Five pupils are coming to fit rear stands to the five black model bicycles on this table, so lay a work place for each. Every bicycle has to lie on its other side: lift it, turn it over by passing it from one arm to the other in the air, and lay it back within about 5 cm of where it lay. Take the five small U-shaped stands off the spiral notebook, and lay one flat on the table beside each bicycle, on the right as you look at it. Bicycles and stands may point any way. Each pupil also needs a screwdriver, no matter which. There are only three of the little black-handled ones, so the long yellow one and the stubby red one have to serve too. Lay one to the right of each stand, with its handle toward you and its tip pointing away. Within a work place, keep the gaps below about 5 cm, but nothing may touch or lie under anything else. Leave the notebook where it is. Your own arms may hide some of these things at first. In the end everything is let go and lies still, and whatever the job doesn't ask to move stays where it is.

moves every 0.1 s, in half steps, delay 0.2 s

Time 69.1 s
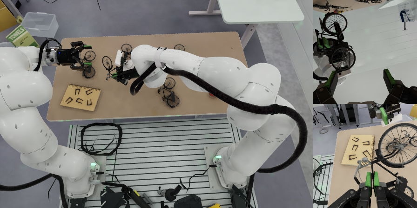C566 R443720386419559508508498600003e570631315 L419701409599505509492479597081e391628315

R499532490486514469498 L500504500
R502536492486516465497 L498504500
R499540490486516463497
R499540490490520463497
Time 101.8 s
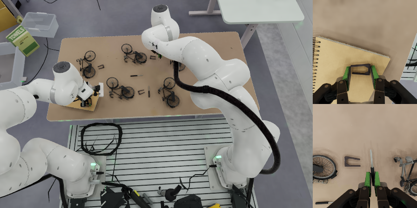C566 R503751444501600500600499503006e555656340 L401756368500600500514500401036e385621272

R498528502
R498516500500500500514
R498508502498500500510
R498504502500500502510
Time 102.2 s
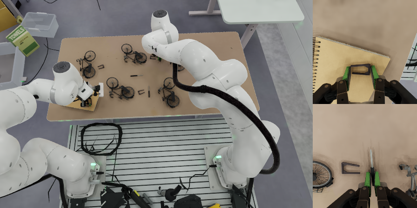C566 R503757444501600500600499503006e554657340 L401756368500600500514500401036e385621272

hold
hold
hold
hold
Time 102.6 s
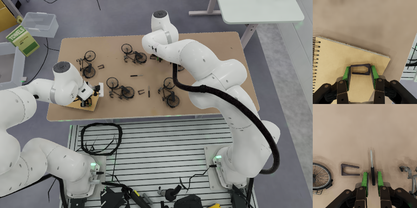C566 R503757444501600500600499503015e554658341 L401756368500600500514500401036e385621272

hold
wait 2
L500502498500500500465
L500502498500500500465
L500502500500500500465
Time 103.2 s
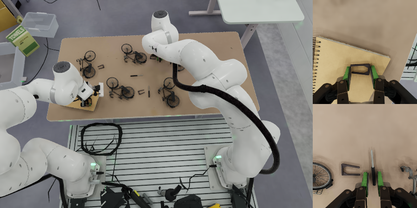C566 R503757444500600500600500503015e555656340 L401755368500600500514500401035e384622269

R504476500 L500472500
R508450500 L502444500
R544420499498500498540 L542418503
R576410501498500498540 L580418503
R602416502498500498540 L624450510498498500490
R606422501500500500540 L635474514
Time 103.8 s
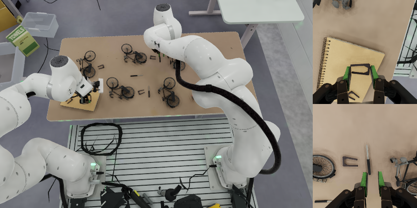C566 R511743445500600500600500503029e559650338 L410742369500600501513501401035e384623266

R606428501500500498540 L639494517
R606426501500500498532 L641496517500496502490
R608426501498500498522 L639496517
R608428501500500500511 L639498517500496500490
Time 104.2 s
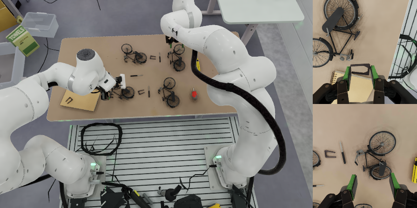C566 R536724446500600500600500503075e572639333 L443739371500600500515500401035e391621277

R610430503 L639498519
R608428501 L639496519500496500490
R606428501 L641496519
R608426503 L639496517500496502490
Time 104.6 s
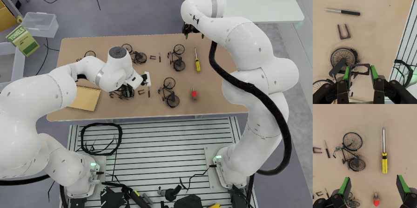C566 R557710446499600501600501503081e581633329 L469739374501600500517500401035e403621289

R608426505 L639496517500494500490
R608426505 L637494518
R602428504 L637496518
R600432502 L639496521500496504490
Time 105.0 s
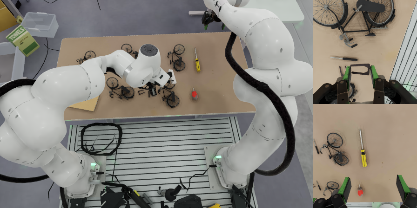C566 R580695447499600501600501503081e588631327 L500740377502600500519500402035e418627302

R574448503 L639508521
R552464503 L637520520
R518488503 L603544516
R506498502 L573558515
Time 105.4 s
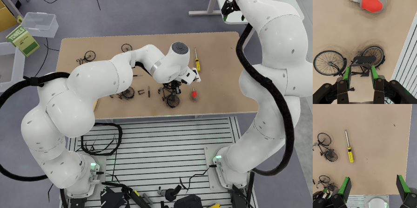C566 R597683448500600501600500503081e592631329 L532744379500600499521499402035e435639314

L529554512
L511544509
L498528506
L500520506
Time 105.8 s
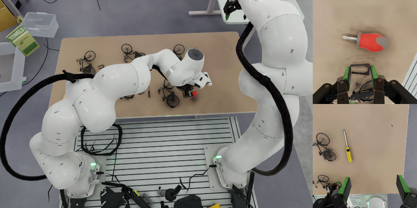C566 R597683448500600500600500503081e592631329 L539756380500600499521499402035e444648319

L500510506502498500514
L500502504502498500512
L500500504502500500512
L500498504502500500507
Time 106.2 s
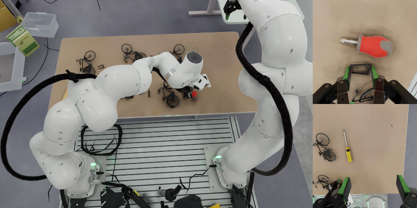C566 R597683448500600500600500503081e592631330 L539759381500600499522499402044e444649320

L500496504
L498496504
L498496504
L500496504
hold
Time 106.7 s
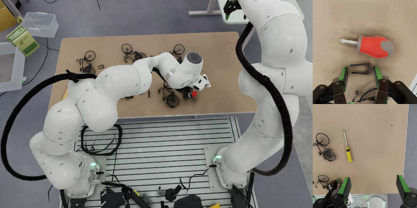C566 R597683448500600500600500503081e592631330 L539759381500600500521500402047e444649320

hold
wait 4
L498472500
L498446500
L467418512500502500472
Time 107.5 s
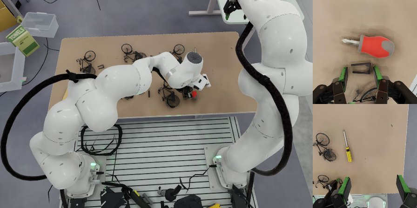C566 R597683448500600500600500503081e592631330 L539755381500600500522500402047e442647319

L438414524500502500472
L399442542498504498475
L381468547498506498484
L375498550498506498492
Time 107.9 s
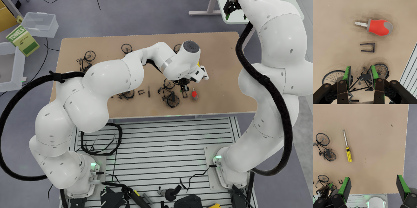C566 R597683448500600500600500503081e592631330 L523740388499600501519501402023e434639316

L379502551500508498500
L381502549500508498500
L379500549500508498500
L379502551498508498500
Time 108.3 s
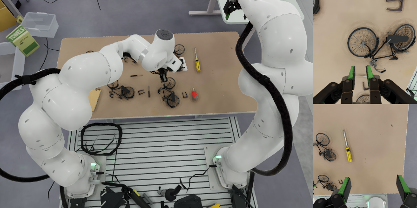C566 R597683448500600500600500503081e592631330 L500739398499600500515501401019e424633314

L379504553498506498500
L387510551500504498500
L393514546
L434528526
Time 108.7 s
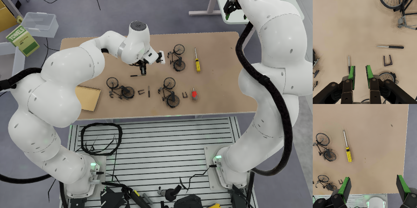C566 R597683448500600500600500503081e592631330 L473740410500600500511500401019e416630314

L467538514
L498528504
L502510504
L502496502
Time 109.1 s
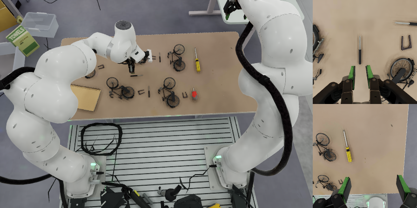C566 R597683448500600500600500503081e592631330 L463746414500600500511500401019e413630315

hold
hold
hold
hold
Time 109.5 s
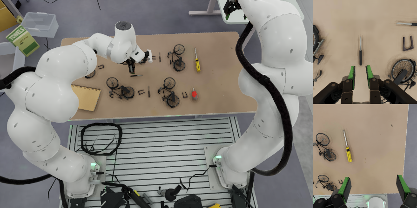C566 R597683448500600500600500503081e592631330 L463746414500600500511500401019e414631316

hold
L500522500
L500542500
L502554502
L502546502
L500528500
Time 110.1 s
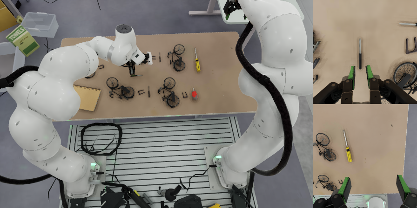C566 R597683448500600500600500503081e592631330 L463753414500600500511500401019e414632318

L500520500
L500512502
L500510502
L500502502500502500481
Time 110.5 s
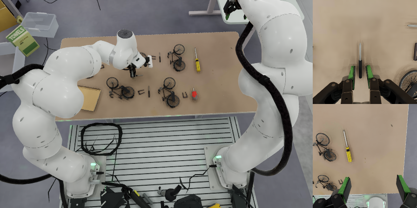C566 R597683448500600500600500503081e592631330 L464758414500600500510500401019e416633320

L500500500500502500481
L500502500500500500484
L500502500500500502492
L498502500500500502495
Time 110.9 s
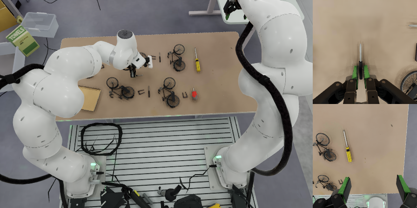C566 R597683448500600500600500503081e592631330 L464758414501600500510500400005e416634321

L498502500500500502495
L498502500500500500495
L496480500500498500495
L492456502
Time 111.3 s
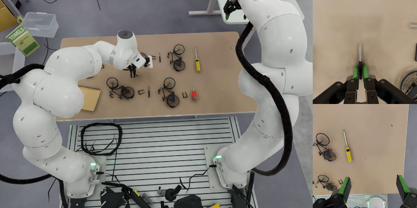C566 R597683448500600500600500503081e592631330 L464758414500600500510500400006e415633320

L457442513500468500495
L423446521500440500495
L410474527500424500495
L425488521500414500495
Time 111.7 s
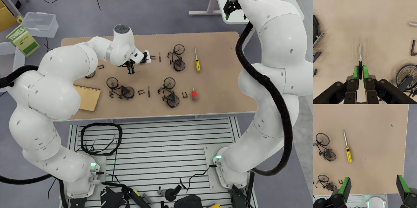C566 R597683448500600500600500503081e592631330 L455749417500600500533500406006e413631318

L439494516500412500495
L439494518500412500495
L433498520500410500495
L427502522500410500495
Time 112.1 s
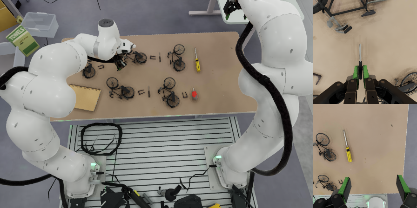C566 R597683448500600500600500503081e592631330 L437748422500600500590500456006e409631318

L428512524500432500495
L434520524502452500495
L463530516502472500495
L486534507500490498495
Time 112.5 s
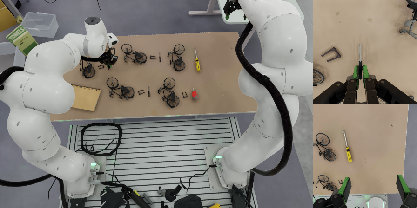C566 R597683448500600500600500503081e592631330 L423751426499600500600501499006e408631320

L502528502
L502518504
L502506502502500500514
L502502500502500500510
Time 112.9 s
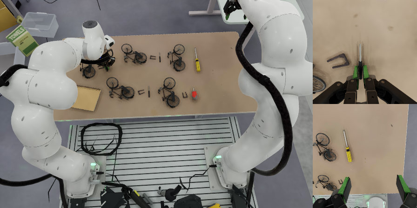C566 R597683448500600500600500503081e592631330 L420758427500600500600500504006e408633323

L500500500502500500510
hold
hold
hold
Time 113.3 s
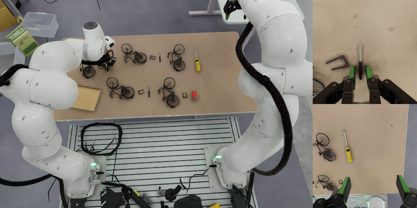C566 R597683448500600500600500503081e592631330 L421758427500600500600500504016e409634323

hold
L496476496
L493452492
L465438456498510500522
L439444424498520500522
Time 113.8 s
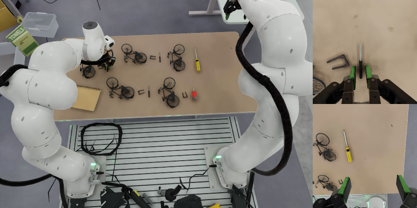C566 R597683448500600500600500503081e592631330 L420754427500600501600500504016e406631319

L418462401500530498520
L414470399502540498512
L416478399502548500500
L416480401500554500500
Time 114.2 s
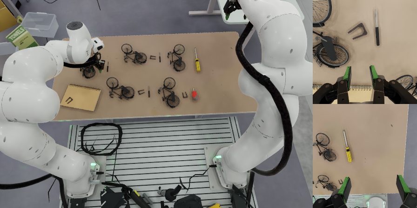C566 R597683448500600500600500503081e592631330 L402744406500600500597500476038e397623300

L414480399500550500500
L412482398500544498500
L418486403502532498500
L424492407500522500500
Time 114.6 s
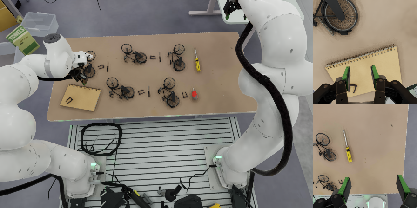C566 R597683448500600500600500503081e592631330 L386741387500600500584500446038e390621281

L448508439500512500500
L472522466
L492518494
L498506500
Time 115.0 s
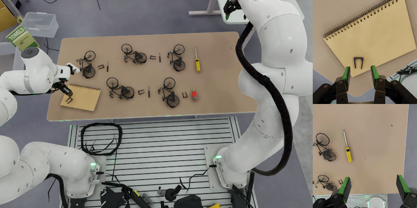C566 R597683448500600500600500503081e592631330 L375742373501600500579500438038e385622266

L498494504
L498496500
hold
hold
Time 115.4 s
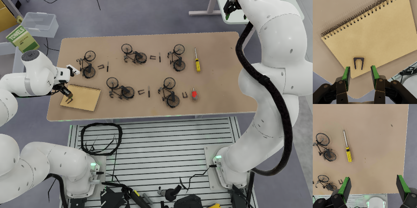C566 R597683448500600500600500503081e592631330 L375743373500600500579500438038e385622267

L492516500500504500500
L488534499500510500500
L490552501500506500500
L498556504
L502540504
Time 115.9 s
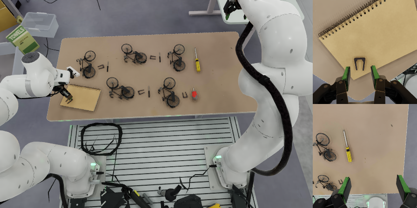C566 R597683448500600500600500503081e592631330 L373750373500600500576500435038e385622271

L502526504
L500510502
L502510502
L502506502500500500462
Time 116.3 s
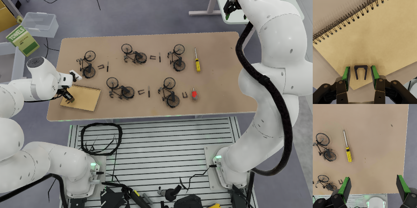C566 R597683448500600500600500503081e592631330 L373755373500600500576500435038e386621276

L502502502500500500462
L502498502502500500465
L502500500500500500473
L500500500500500500474
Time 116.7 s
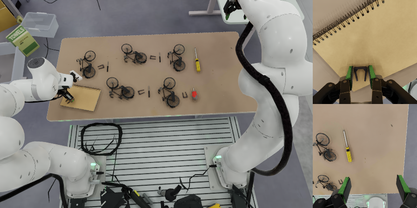C566 R597683448500600500600500503081e592631330 L373755373500600500576500435026e386621276

L500500500500500500474
L500500502500500500474
hold
L502474502
L502448500
L537424512502500498490
L569422524
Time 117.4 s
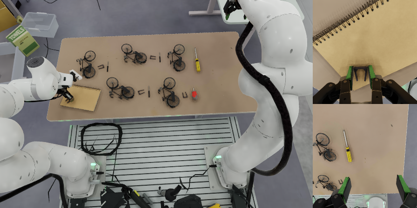C566 R597683448500600500600500503081e592631330 L374751374500600500576500435026e386621274

L612452541502502496490
L625474550502502496490
L627498552504500494490
L625500554504500494490
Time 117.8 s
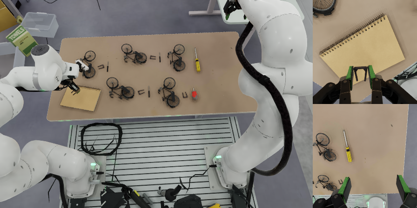C566 R597683448500600500600500503081e592631330 L397739382503600504575500434026e387621272

L625502554506502492490
L627500554506502492490
L627502554508502493490
L627502554509502491490
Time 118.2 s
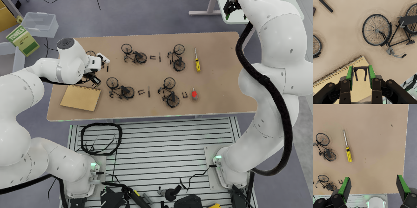C566 R597683448500600500600500503081e592631330 L424739393508599509574500433026e393621284

L627502554509502491490
L625500554511502491490
L627500556511502491490
L627502554511504489490
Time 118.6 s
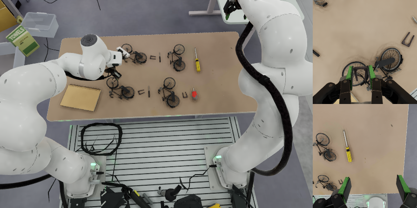C566 R597683448500600500600500503081e592631330 L451738405514598516573501431026e402622296

L625502556511504489490
L627500556511502489490
L627500554511502491490
L627502556511502491490
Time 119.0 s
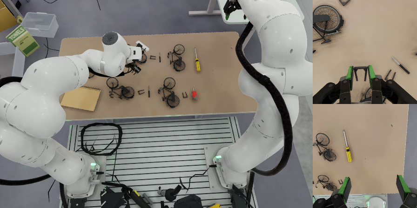C566 R597683448500600500600500503081e592631330 L475738414522595523571501429026e411626306

L627502556510502493490
L627502556510502493490
L627500556508502493490
L625500558508502495490
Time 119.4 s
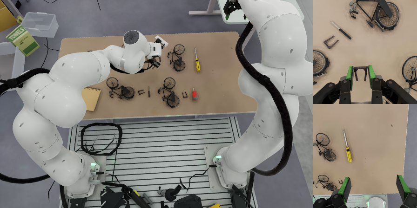C566 R597683448500600500600500503081e592631330 L503739425528591530570502428026e423635317

L625500560506502496490
L629500556506500496490
L627508558504500496490
L625516558504500498490
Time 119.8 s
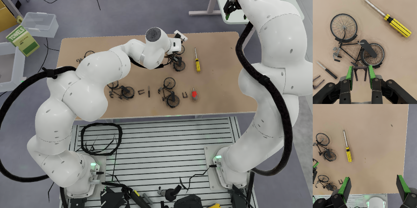C566 R597683448500600500600500503081e592631330 L533739437533588534568503427026e438653328

L601530550504500498490
L580538541
L539544522
L515540513
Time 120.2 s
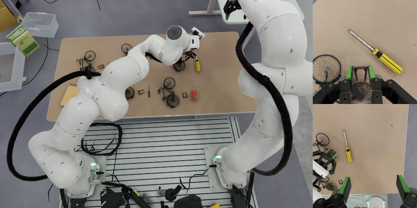C566 R597683448500600500600500503081e592631330 L552747445534587536568503427026e449672335

L500530504
L500522504
L500514502502500498514
L500508502502500498510
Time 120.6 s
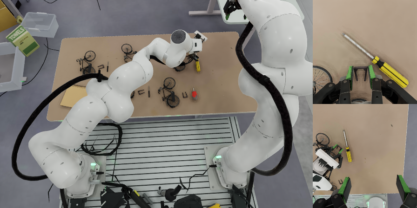C566 R597683448500600500600500503081e592631330 L553752446534587536568503427026e451680337

L498502502500500500510
hold
hold
hold
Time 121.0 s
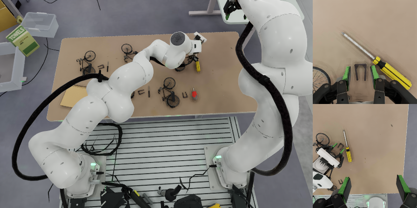C566 R597683448500600500600500503081e592631330 L553753446534587536568503427036e451680337

hold
hold
hold
hold
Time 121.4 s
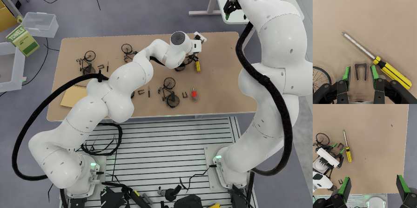C566 R597683448500600500600500503081e592631330 L553753446534587536568504427036e451680337

L502478500
L502456500
L494416498500500500540
L486394495500500502540
L470392494498500502540
L462402496498500502535
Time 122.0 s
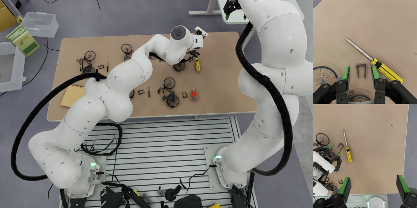C566 R597683448500600500600500503081e592631330 L553738447535586537568504427047e449674335

L464432498500502500526
L474454494498502500518
L490486493498500500510
L498498498
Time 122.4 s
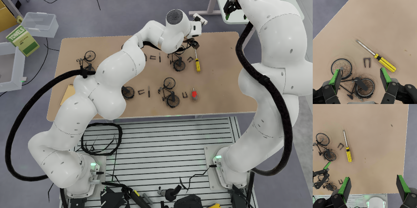C566 R597683448500600500600500503081e592631330 L546721446535586537568504427079e445664333

hold
hold
hold
hold
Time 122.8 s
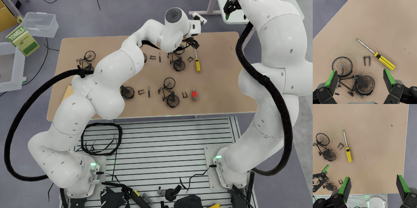C566 R597683448500600500600500503081e592631330 L546721446534587536568504427081e444662333

hold
hold
hold
hold
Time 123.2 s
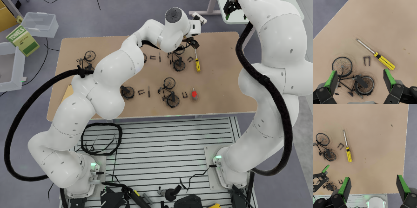C566 R597683448500600500600500503081e592631330 L546721446534587536568504427081e444662333

hold
hold
hold
hold
